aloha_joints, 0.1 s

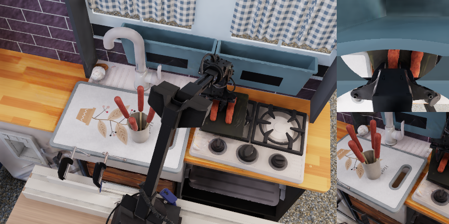R joints -16 28 1 0 60 -15, 365 -106 48, 0 -1 -100, -1 -100 1, 32. Camera -223 -94 878, 54 11 -84, 22 -98 1
[-0.279, 0.484, 0.023, -0.008, 1.040, -0.264, 0.56]

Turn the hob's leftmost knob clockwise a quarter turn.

[-0.286, 0.469, 0.023, -0.008, 1.057, -0.261, 0.57]
